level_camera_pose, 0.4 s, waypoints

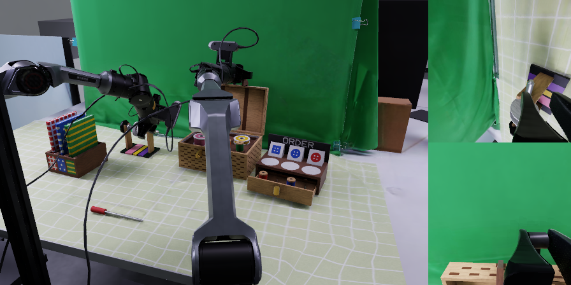R 70 219 1084, 39 14 91, 92 1 -39, 27. L -190 377 1012, 2 72 69, -28 67 -69, 27. Camera 490, 0 39 92, 100 0 0
R517555521539514591592501461027 L453594503502572569472567431027

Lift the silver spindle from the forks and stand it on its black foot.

R513554513539516591592500461027 L453601510503572569471567432022
